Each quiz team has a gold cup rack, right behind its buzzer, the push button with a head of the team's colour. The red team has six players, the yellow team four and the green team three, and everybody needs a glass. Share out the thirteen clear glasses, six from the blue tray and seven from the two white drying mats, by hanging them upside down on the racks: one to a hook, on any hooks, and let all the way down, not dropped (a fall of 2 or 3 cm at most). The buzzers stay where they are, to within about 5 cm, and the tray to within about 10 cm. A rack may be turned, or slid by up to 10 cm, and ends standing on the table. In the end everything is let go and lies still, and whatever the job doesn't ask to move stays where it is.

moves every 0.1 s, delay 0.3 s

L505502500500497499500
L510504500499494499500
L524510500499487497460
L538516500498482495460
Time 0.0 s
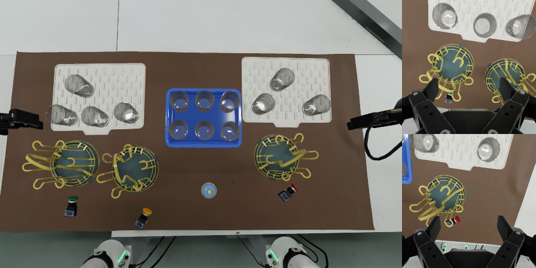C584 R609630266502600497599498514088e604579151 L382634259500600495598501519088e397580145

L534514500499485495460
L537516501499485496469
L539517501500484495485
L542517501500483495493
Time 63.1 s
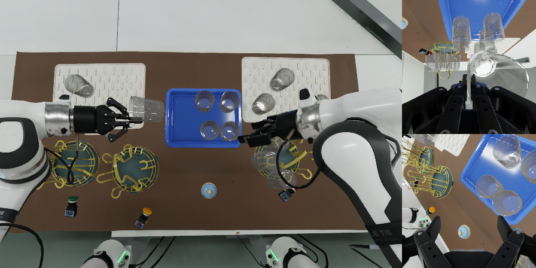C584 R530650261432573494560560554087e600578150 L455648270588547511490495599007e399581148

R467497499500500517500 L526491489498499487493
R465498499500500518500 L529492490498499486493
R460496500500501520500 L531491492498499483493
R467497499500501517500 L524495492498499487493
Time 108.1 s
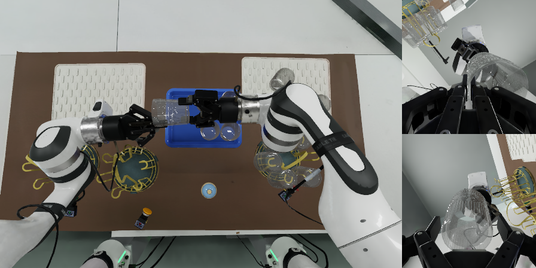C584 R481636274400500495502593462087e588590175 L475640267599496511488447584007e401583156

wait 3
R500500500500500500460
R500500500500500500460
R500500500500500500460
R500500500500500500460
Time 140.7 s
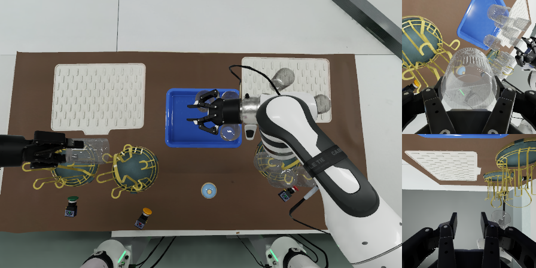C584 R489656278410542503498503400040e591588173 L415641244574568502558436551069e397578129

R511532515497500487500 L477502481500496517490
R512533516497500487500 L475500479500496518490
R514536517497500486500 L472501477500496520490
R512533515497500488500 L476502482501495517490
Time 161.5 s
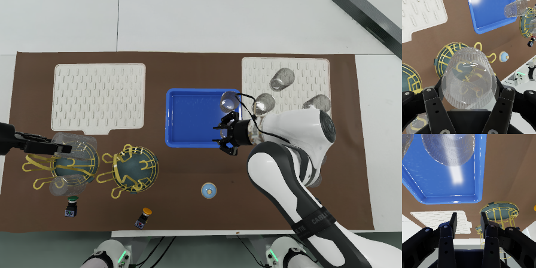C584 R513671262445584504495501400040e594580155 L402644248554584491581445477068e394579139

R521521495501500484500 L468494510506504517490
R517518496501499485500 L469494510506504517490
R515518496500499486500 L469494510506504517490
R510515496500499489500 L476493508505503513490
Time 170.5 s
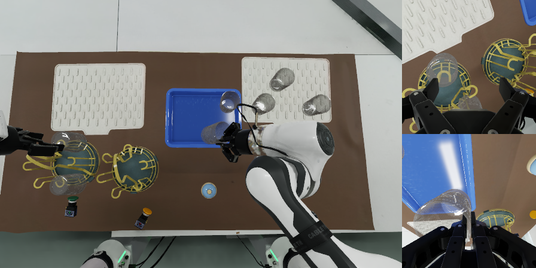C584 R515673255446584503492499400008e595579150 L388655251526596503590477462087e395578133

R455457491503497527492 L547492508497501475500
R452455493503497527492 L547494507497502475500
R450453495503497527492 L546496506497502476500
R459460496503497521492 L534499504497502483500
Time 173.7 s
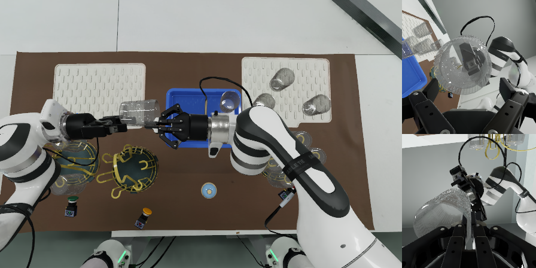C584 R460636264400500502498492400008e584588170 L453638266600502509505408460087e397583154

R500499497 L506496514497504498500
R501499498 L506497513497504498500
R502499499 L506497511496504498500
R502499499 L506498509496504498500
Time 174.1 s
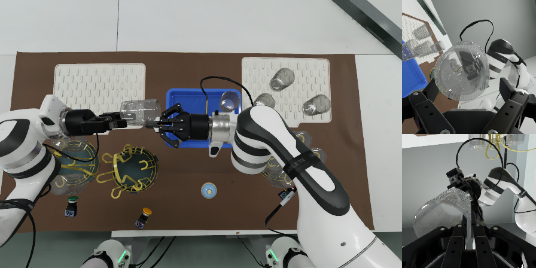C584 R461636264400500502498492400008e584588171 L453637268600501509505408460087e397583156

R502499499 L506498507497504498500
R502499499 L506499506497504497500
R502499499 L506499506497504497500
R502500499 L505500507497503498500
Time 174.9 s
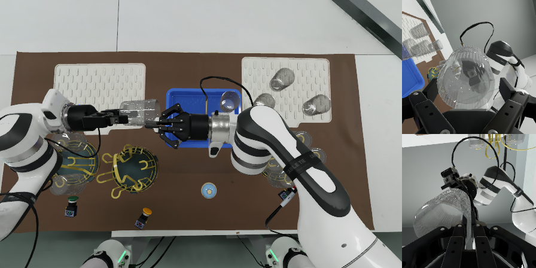C584 R460636264400500502498492400008e584588171 L455637271600500506502408462087e397585160

R501502499 L499498498
R501502498 L499498497
L500499497
L500499497
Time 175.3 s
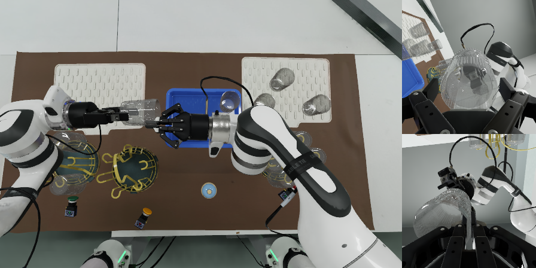C584 R461636264400500502498492400008e584588170 L455637272600500505501407463087e397586162

L500499497
L500499497
L500499497
L500499497
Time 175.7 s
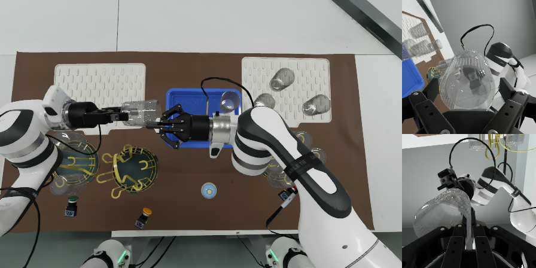C584 R461636263400501502498492400008e584588170 L455637272600500505501407463087e397586162

L500500497
L500501497
L500502498
L500502498
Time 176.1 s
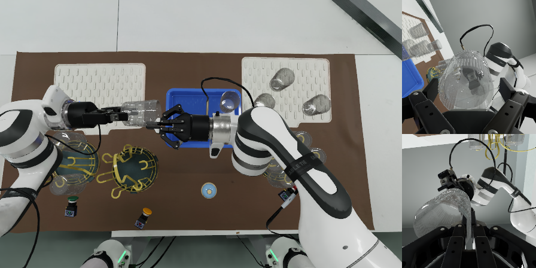C584 R461636263400501502498492400008e584588170 L455636272600499505501407463087e397586162

hold
hold
hold
hold
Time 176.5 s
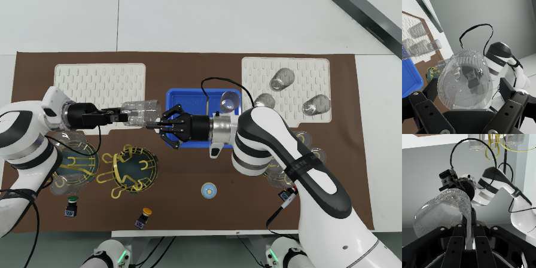C584 R461636263400501502498492400008e584588170 L455636271600499505501407463087e397585161

hold
L500501502500500501460
L500501502500500501460
L501501501500500500460
L502499499501501500460
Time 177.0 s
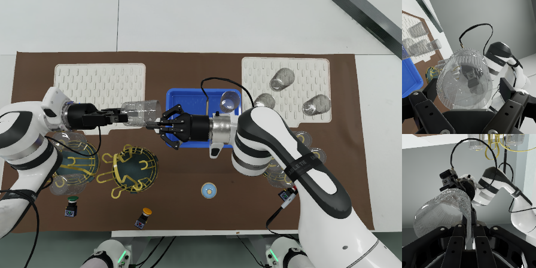C584 R461636263400501502498492400008e584588170 L455636271600499505501407463087e397585161

L502499499501501500460
L502499499501501500460
R499501501500500500532 L502499499501501500460
R499501501500500500532 L502499499
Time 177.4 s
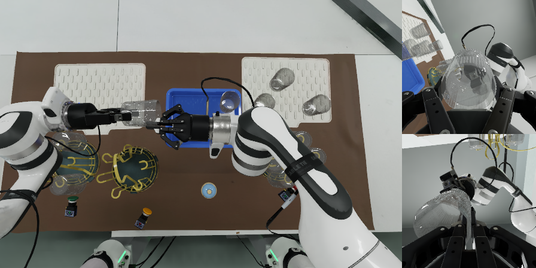C584 R461636263400501502498492400008e584588170 L454637272600500506502407463069e397585161

R503501501500500500532 L500499499
R506501501500500500521 L497499499
R513501501500500500509 L490499500
R520501501 L486499500
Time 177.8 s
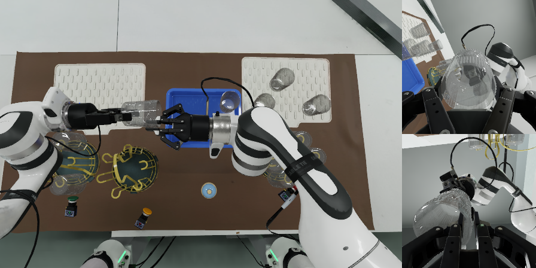C584 R461636263400501502498492400024e584588170 L455637272600500506502407463069e397585161

R528504500501499497500 L477499496501501503490
R535506499501498494500 L470500491501501506490
R540511499501497489500 L462500481501502511490
R543515500502496485500 L457499474501502515490
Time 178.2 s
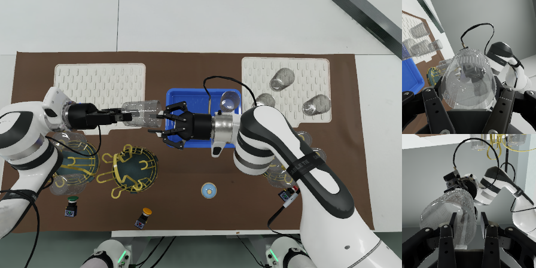C584 R463636265400501503497492400040e584588170 L455637272600500506502407463069e397585161

R537515499502496485500 L462497473500502514490
R535518501502497485500 L462496469500501515490
R533522502501497484500 L462498466499500515490
R533526504501497482500 L461501464499500517490
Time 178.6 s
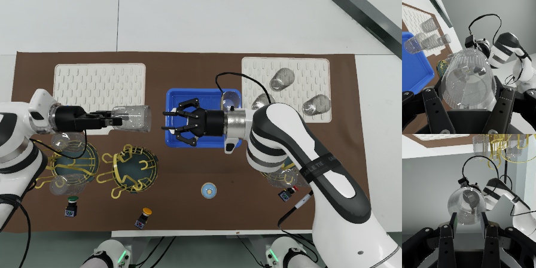C584 R473639268401511503496494400040e587586168 L446638268599511504512408461069e396584157

R533528506502497481500 L459503464499499518490
R532526508502498481500 L458503464499498518490
R530524510503498482500 L459503465500498517490
R530524512503498481500 L459503466500498518490
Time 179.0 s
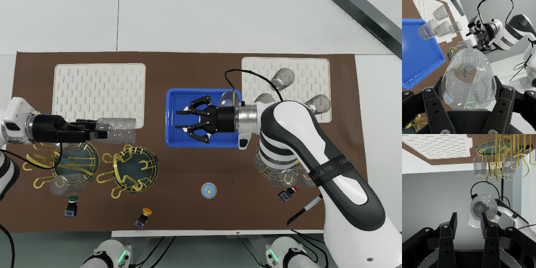C584 R481643269403524501498496400040e589585167 L437638260597524502523411460069e394581149

R530524514503497481500 L458503466500498518490
R529523514502497482500 L460503469500498517490
R529524516502498482500 L459503470500498518490
R530527517502498481500 L457504470500498518490
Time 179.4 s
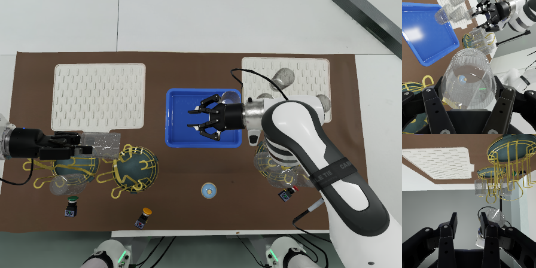C584 R490651272410543500499499400040e590585166 L425639248590544500540418459069e393579137

R527527517502498482500 L460503473500498517490
R527529518502497481500 L459503474500497518490
R528531520503497480500 L457503474500498519490
R525530520502497482500 L460503477500498518490
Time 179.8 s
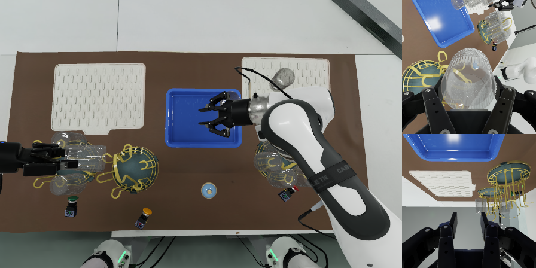C584 R498656274417556500501501400040e590585167 L415640240582558500552426459069e394578128

R525531522502497481500 L459503478501498518490
R527533522502497480500 L457504478501498519490
R524530521502498482500 L461504481501498518490
R525531521502498481500 L459503482501498519490
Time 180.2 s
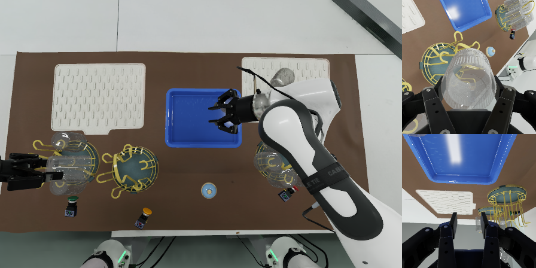C584 R508663278430572501503504400040e590585168 L402641231568573499566438458069e395579120

R528533522503497480500 L457503482501498520490
R525529520502497482500 L461503485501498518490
R525530521502498481500 L459503485501498519490
R527531522502498479500 L455504485501498521490
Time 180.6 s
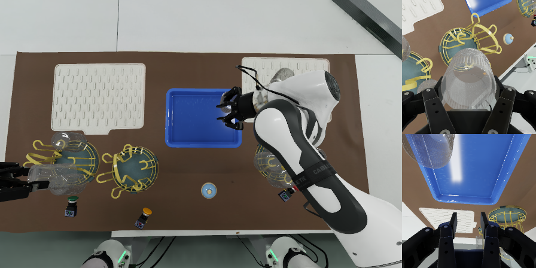C584 R516670282444583501506506400040e589587171 L391642225554584499575451457069e396579115

R523527520502498481500 L460504487501498518490
R521525518502498482500 L461503488501498518490
R519523517502498483500 L463502488502498518490
R519522516502498484500 L464502489502499518490
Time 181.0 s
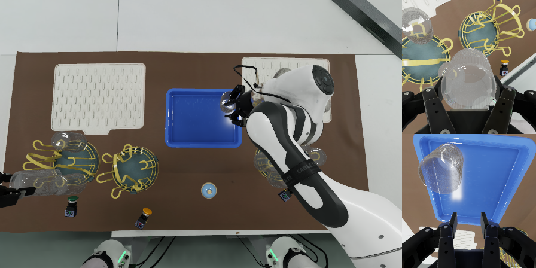C584 R523676286459591503508507401040e588588173 L380643221538592499583465456069e398580111

R514518514501498488500 L473501492502499514490
R511515512500498490500 L476501492501499512490
R510513511500499492500 L477501493501498512490
R510512510500499492500 L477502494501498512490
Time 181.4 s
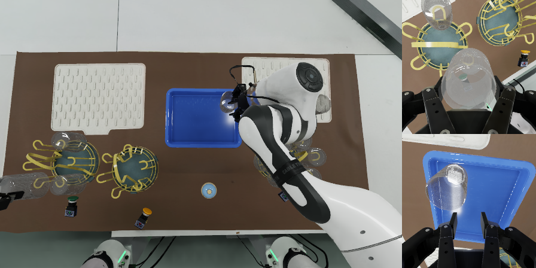C584 R528680288471596505510508401040e586590175 L371644218524597499587478456068e399580108

R510512509500499493500 L480501495501498511490
R509511508500499493500 L482500495501498510490
R508511508499499494500 L484500495501498508490
R507511508499499494500 L484500495501498508490
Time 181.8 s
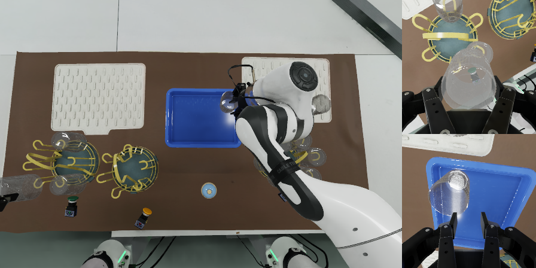C584 R529682289476597506511509401040e585591176 L366644216515599499588487455068e401581106

R507510507499499495500 L483500495501498509490
R507510507499499495500 L483499495501498509490
R507510506499499495500 L487499496501498507490
R505508505499499496500 L489498497501498505490
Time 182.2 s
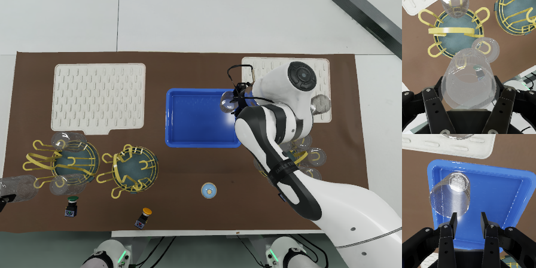C584 R530682290478597506512509401040e585591176 L363644215508600499589493454068e402581105

R502506503 L490499497501498504490
R501503502 L490499498501498504490
L491499498501498504490
R501498499 L491499498501498504490
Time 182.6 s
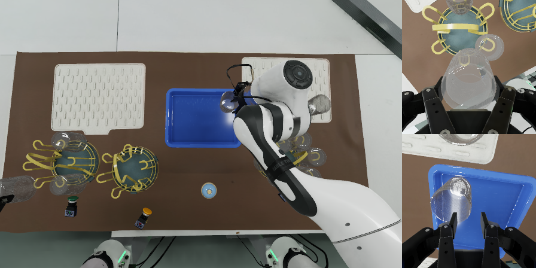C584 R531685291481598506513508401040e584592177 L362644215505600499589496454068e402581105

R501498498 L493498497501498503490
R501498498 L496499498
R500499498 L498499498
R500499498
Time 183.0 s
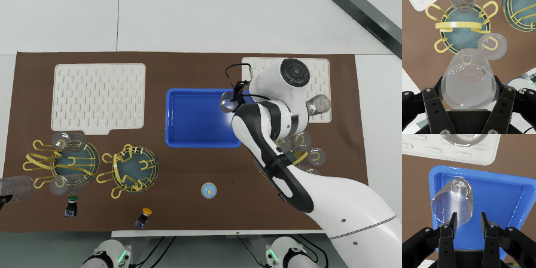C584 R531685292482598506513508401040e583593179 L360644215502600500589498455068e403582104

R500499498
R500499498
R500499498
R500499498
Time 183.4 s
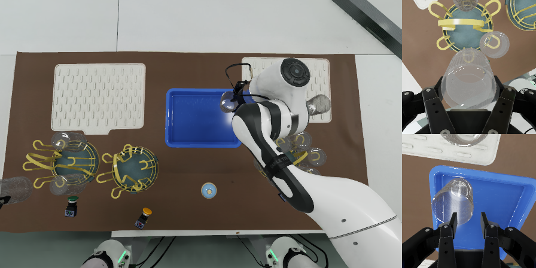C584 R531685292482598506513508401040e583593179 L359644214501600500590499456068e403582103

R500499498
R500499498
R500499498
R500499498
R501499498
R501499498
R501500498
R501501498
R501501498
R501501498
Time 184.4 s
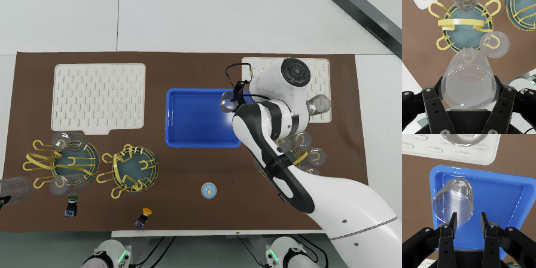C584 R531685292482598506513508401040e583593178 L359644214501600500590499456068e403582103

hold
hold
hold
hold
hold
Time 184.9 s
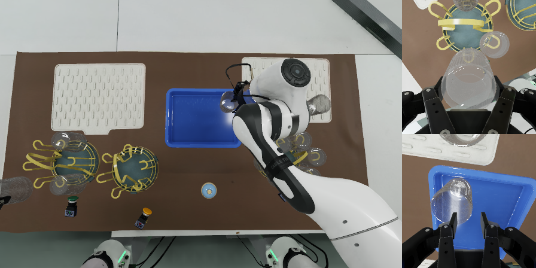C584 R531685292482598505513508401040e584593178 L359644214501600500590499456068e403582103

hold
R500508501501500495500 L500505501
R500514501501500490500 L500510501
R499525501501500486500 L500519501
R497533503501500485500 L500527500
R497537505501500489500 L500533499
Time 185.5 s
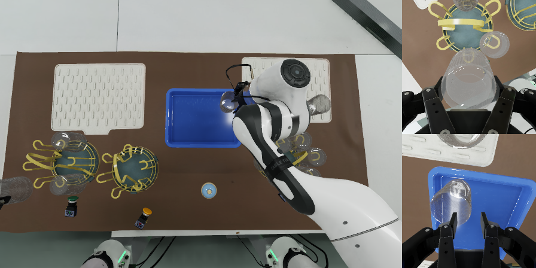C584 R532685291484599506514508401040e583593178 L359644214501600500590499456068e403582103

R498537508501500493500 L499534497
R500530511501500497500 L499533496
R501522512 L498531496
R501514511 L498531496
